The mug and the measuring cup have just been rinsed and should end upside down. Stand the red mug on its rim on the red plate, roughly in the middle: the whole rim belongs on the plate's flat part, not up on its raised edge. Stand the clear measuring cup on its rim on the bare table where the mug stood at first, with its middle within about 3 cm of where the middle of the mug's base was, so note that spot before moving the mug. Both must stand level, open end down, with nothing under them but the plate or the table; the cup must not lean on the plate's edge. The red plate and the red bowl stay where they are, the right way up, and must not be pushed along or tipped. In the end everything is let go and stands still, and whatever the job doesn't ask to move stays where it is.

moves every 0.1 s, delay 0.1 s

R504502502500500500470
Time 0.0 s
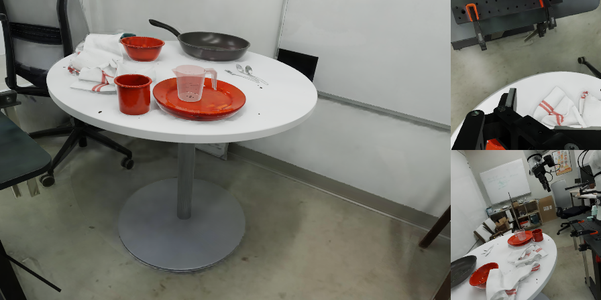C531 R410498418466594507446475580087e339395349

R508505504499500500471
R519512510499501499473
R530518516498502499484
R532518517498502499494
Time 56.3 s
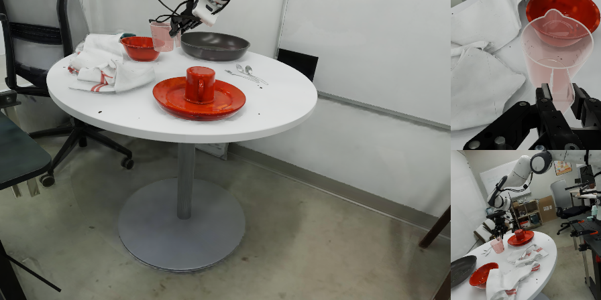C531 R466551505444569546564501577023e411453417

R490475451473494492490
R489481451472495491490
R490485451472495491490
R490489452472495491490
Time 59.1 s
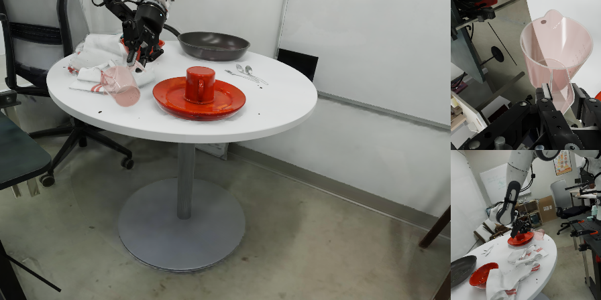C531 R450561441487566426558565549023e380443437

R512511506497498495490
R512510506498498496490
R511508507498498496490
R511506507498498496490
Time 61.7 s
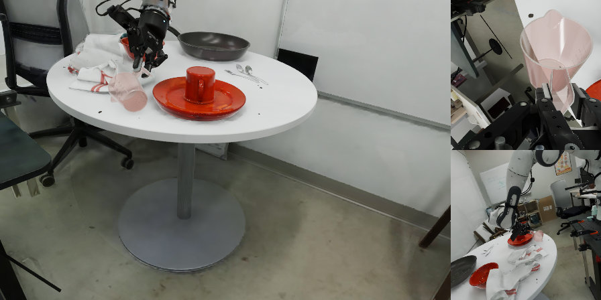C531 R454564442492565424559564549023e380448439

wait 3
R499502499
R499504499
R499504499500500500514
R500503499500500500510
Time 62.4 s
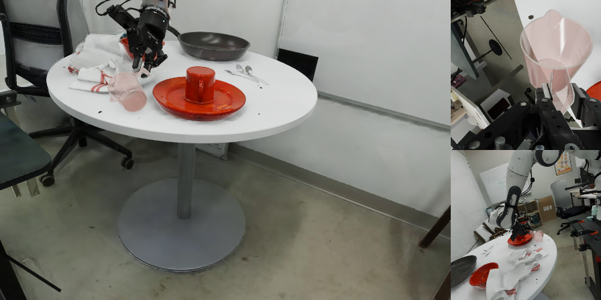C531 R453564442492565424559564549023e381448438

R501503499500500500510
R501502499
R500502499
R500502499
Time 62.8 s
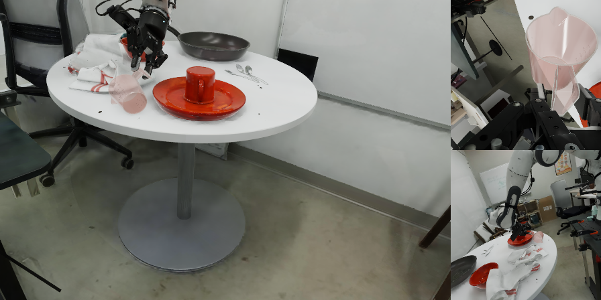C531 R453565442491565424559565549033e381448438

R500502500
R500502500
R500502500
R500502499
R501502499
R501502500501501500500
R501502500502502500500
R501502501505505503500
R500502501508508505500
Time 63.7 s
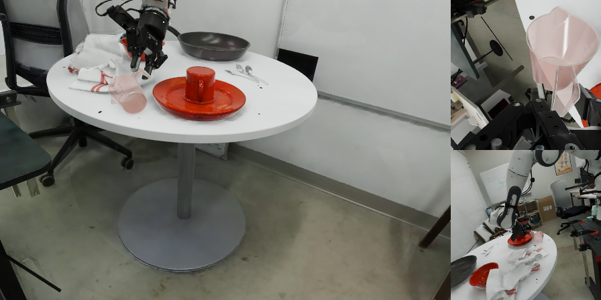C531 R453565442491565424559565548033e381448438

R501502501511511508500
R501500503514513511500
R501498505516514513500
R500496505517515514500
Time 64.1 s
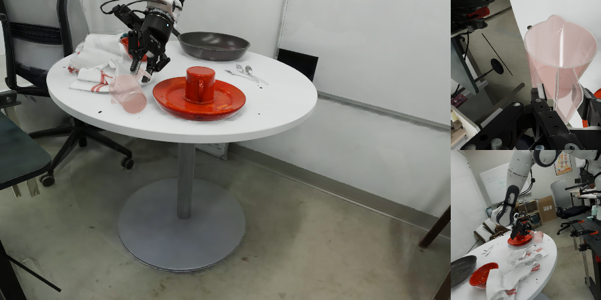C531 R453567441479570432560564547033e386447435

R499494506517516514500
R498494506516516514500
R497494506516515514500
R497495507516515514500
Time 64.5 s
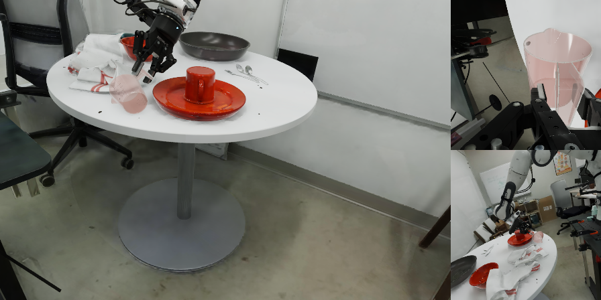C531 R453567440458576451560564547033e395445429

R497495507516515514500
R498495507516515514500
R499495506516515514500
R500495506517515514500
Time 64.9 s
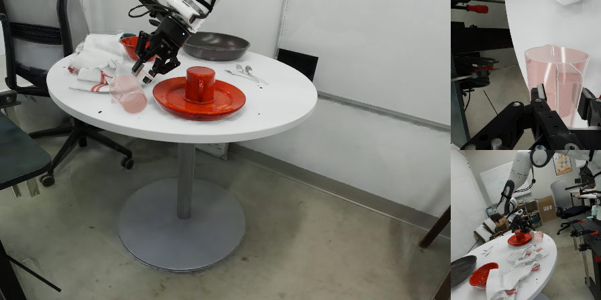C531 R453567441444576468560564547033e402445423

R500495506517515514500
R500496506516515513500
R501497505516515513500
R501498505516515513500
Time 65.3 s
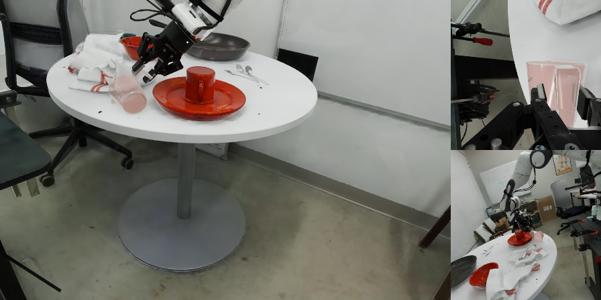C531 R452566441431572490560564548033e409445416

R502499505516515513500
R502501505516515513500
R503502504515515513500
R503502504515515513500
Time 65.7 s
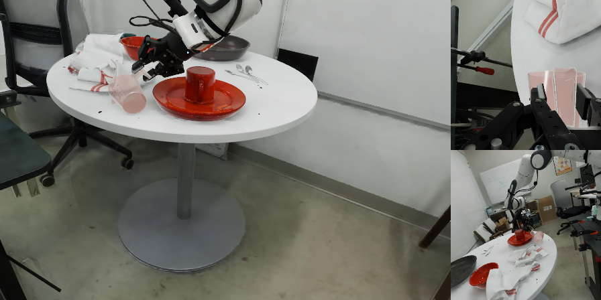C531 R452565442423562513560564548033e415447408

R503502504516515513500
R504502504516515513500
R504502503515514512500
R504502503514513512500
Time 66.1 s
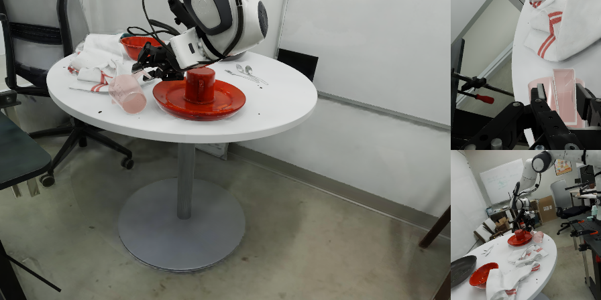C531 R452564442420549534560564548033e420450401

R504502503513512510500
R504502503511510509500
R504502503510508507500
R503502503508507506500
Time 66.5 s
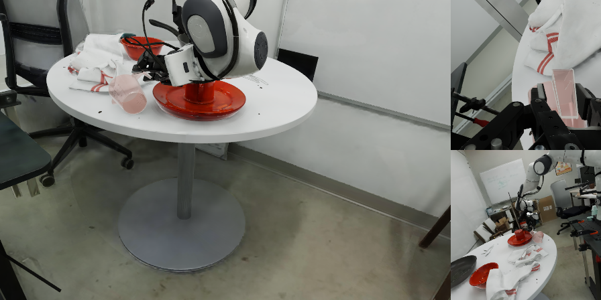C531 R453564442421535551559564548033e424455394

R503502503506505505500
R503503502504503504500
R503503502503502502500
R503503502
